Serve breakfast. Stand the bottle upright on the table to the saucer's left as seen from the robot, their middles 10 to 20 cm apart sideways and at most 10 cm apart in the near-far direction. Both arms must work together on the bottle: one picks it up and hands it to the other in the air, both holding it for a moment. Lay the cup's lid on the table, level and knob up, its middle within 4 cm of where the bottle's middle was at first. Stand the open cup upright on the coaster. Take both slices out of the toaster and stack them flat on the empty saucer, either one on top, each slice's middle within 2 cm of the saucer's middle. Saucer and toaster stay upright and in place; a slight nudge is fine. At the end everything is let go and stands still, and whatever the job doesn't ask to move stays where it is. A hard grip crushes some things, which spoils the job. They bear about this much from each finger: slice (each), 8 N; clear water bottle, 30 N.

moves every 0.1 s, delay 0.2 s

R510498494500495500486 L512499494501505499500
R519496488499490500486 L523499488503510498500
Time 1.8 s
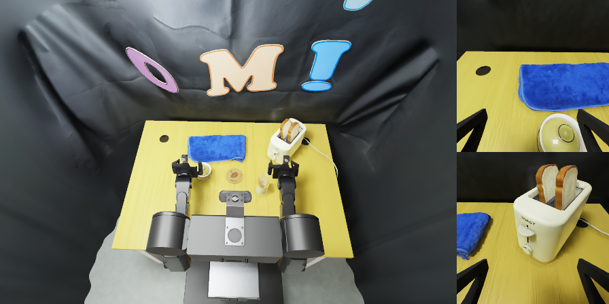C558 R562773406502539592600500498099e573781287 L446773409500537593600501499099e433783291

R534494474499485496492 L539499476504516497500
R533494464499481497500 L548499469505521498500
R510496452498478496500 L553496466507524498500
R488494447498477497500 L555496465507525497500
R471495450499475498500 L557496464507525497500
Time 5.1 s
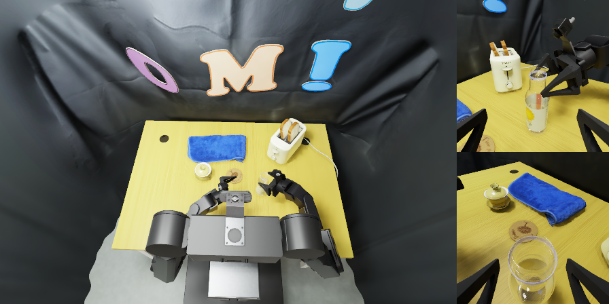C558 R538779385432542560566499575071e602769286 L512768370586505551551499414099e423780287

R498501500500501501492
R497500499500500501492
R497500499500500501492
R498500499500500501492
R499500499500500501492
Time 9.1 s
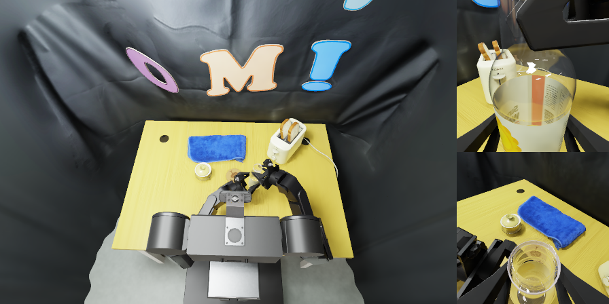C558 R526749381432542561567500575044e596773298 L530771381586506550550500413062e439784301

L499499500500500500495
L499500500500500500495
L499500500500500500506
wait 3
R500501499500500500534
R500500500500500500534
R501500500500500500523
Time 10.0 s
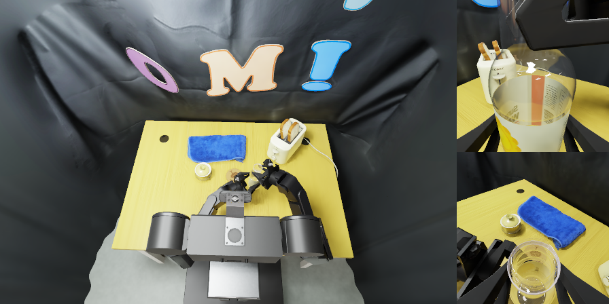C558 R526750381432542561567500575054e596773298 L530771381586506550550500414061e439784301

R500500500500500500506
hold
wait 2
R509494492
R518489485
R537486491500504499495 L487500505500497500500
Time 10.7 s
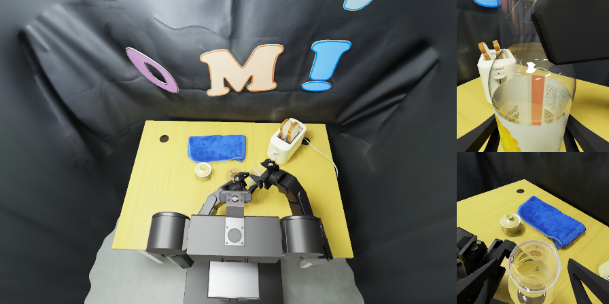C558 R526749380432542560566500575077e598771297 L530771381586506550550500414061e438784301

R551490501497509497495 L473500509500494500500
R555498525496515495492 L454499514500491499500
R551504542496518495492 L439501514500489500500
R550509552494519496492 L430503516500487502500
R551504556495520497492 L431501516500488501500
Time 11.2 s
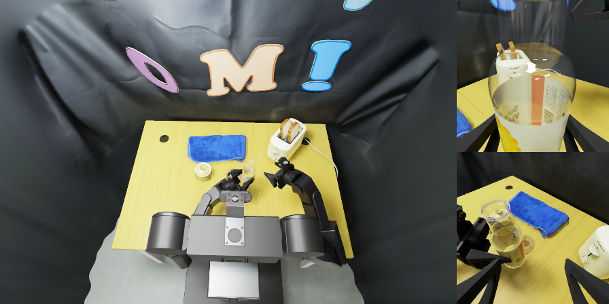C558 R546747384443548567577502564066e606766296 L515770388580505560560499420061e433782299

R552505555495520497492 L431499518501488501500
R552507554495519497492 L429501518501487501500
R548506550495517497492 L430502517500487501500
R543506545495516497492 L430505517499487501500
R533504533496512498492e507488522 L429506518498487501500
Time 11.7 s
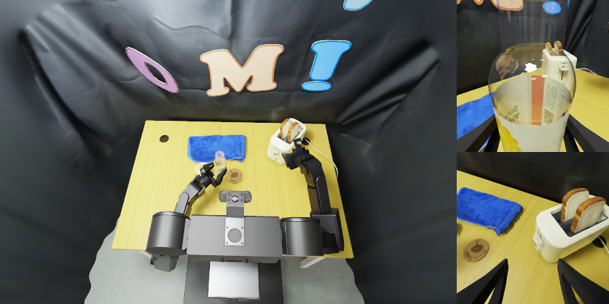C558 R570750409470557576593502536051e607764307 L481769400565503576576500435061e419778294

R521504523496507499492e508488516 L428510520497486502500
R513503511498503498492 L428510520498486502500
R505499506500501500495 L428508520498487501500
R502499502 L430518521498487501500
R502499502 L431525523500487501500
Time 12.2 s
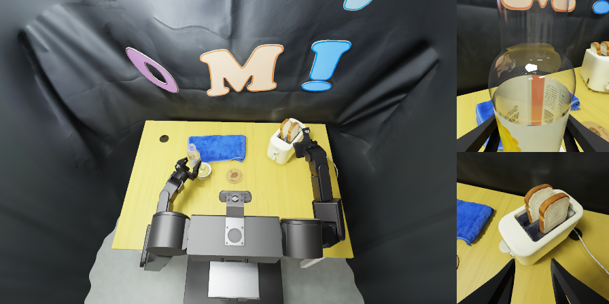C558 R580752418480561576597501524037e609760315 L448770410546504589589499454061e409774293

R502499502 L448548517498489501500
R502499502e506494501 L461565512496491501500
R502498501e507494501 L476565507495494499500
R503498500 L486557505496496499500
R500498501 L495539503497498500500
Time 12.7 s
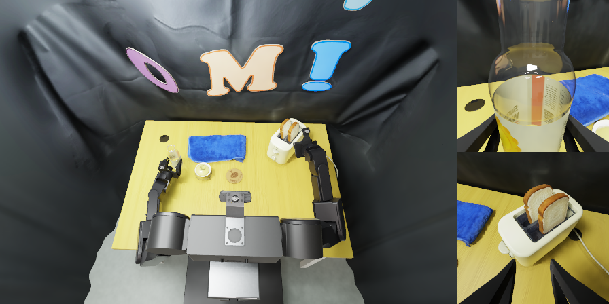C558 R580752419481562576597500524037e609760315 L423788418529503596596501471061e406772296

R500498501 L501530501497499499500
L506516501
L506510501
L505504501
L505502501
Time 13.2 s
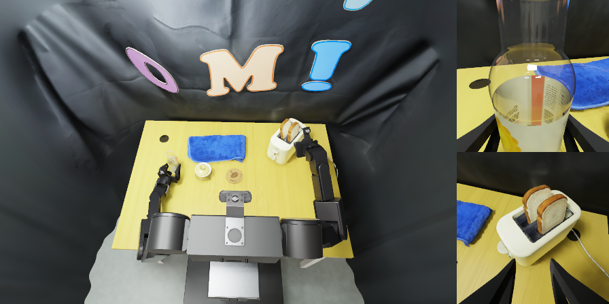C558 R580752419481561577597500524037e610759315 L421799419527505596596500473061e406773299

L505502501
L505502501
L505503501
L503502500
hold
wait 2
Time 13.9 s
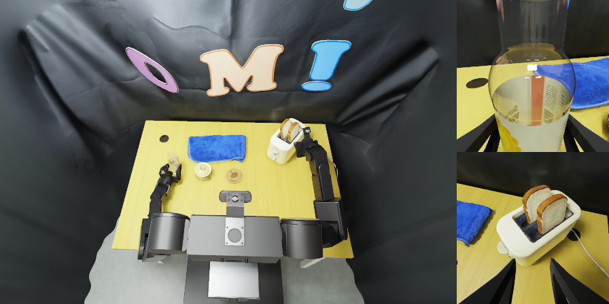C558 R581752419481561577597500524037e610759315 L422800419528505596596500472061e407773300

L500500500500500500531
L500500500500500500531
L500500500500500500519
hold
hold
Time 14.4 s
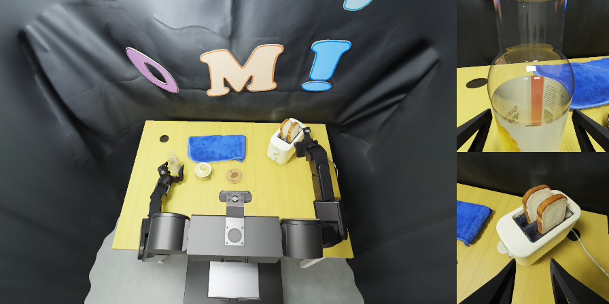C558 R581752419481561577597500524037e610759315 L422800419528505596596500472091e407773299

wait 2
L497497488
L494494476
L492488456498501501500
L492484445495501503500
L512474457488503508500
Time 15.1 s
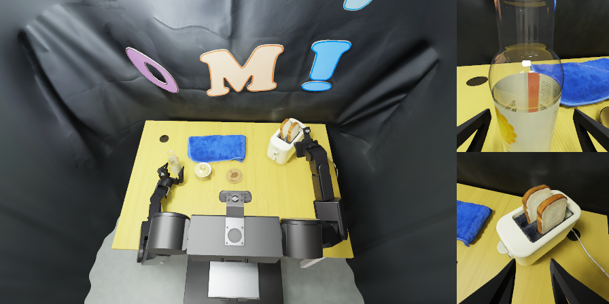C558 R581752419481561577597500524037e610759315 L422800411528507596596497472091e406772293

L533467476481505510500
L550454490484508509500
L555457491483508509500
L552466494481507508495
L550465503483507507495
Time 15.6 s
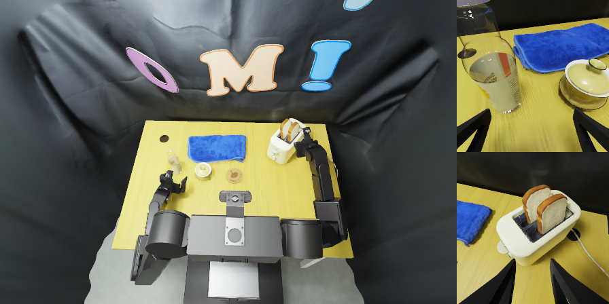C558 R581752419481561577597500524037e610759315 L433794396527550582594502467091e405771284

L544470514483507506492
L538478520481507506492
L531485523483506507492
L527492523484505506492
L517510516489502503492
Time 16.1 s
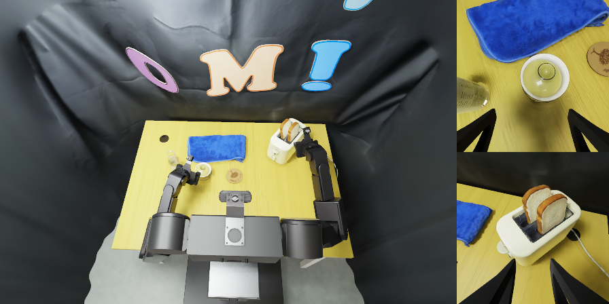C558 R581752419481561577597500524037e610759315 L453784400524581554590502457077e409774304

L511518514496500501492e495492520
L502518503496500501492e490493507
L497509500497502503492
L489499503500498502492
L490499502500498501492
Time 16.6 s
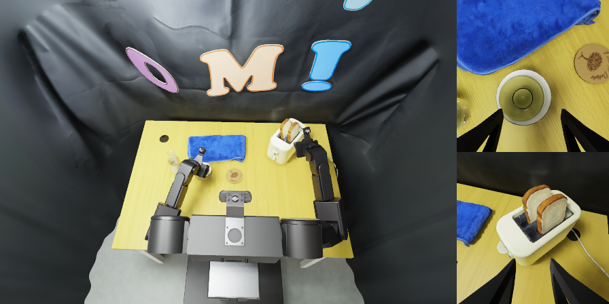C558 R581752419481561577597500524037e610759315 L461788405524586544589498454060e412773318

L491500501500499501492
L491500501500499501492
L493501500500499501495
L496501500
hold
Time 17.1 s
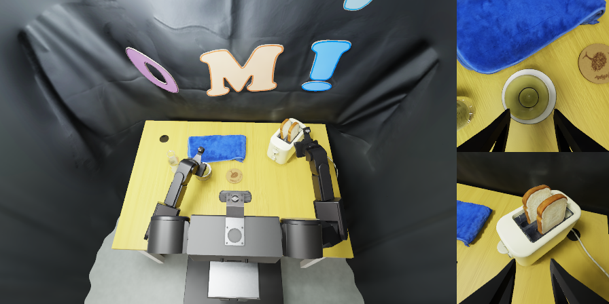C558 R581752419481561577597500524037e610759315 L459788405523586545589499455046e412772318

hold
hold
hold
hold
L502510506
